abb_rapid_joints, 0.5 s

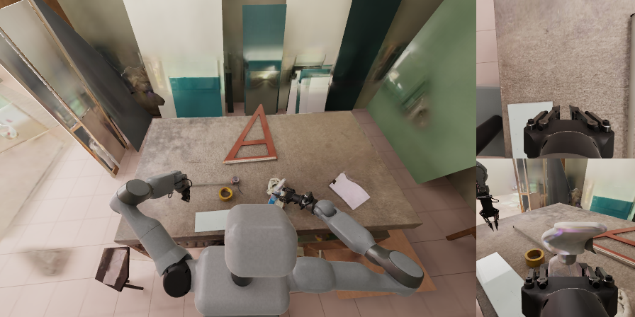R joints 32 -4 -87 114 68 -2 -24, 476 -222 281, 59 68 -44, 76 -65 1, 51. L joints 122 51 -48 -85 132 -10 -44, 491 352 136, 0 0 -100, 100 2 0, 20. Camera -91 5 1337, 62 0 -79, -1 -100 -1
T_ROB_R: MoveAbsJ [31.7,-3.6,-86.6,113.8,68.1,-2.5,-23.9], vmax, fine, tool0;
T_ROB_R: g_MoveTo 51.0;
T_ROB_L: MoveAbsJ [122.3,51.0,-48.4,-84.7,131.8,-10.4,-44.0], vmax, fine, tool0;
T_ROB_L: g_MoveTo 20.5;

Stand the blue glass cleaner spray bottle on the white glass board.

T_ROB_R: MoveAbsJ [29.7,3.6,-88.5,119.6,68.4,-2.1,-14.6], vmax, fine, tool0;
T_ROB_R: g_MoveTo 40.6;
T_ROB_L: g_MoveTo 20.6;
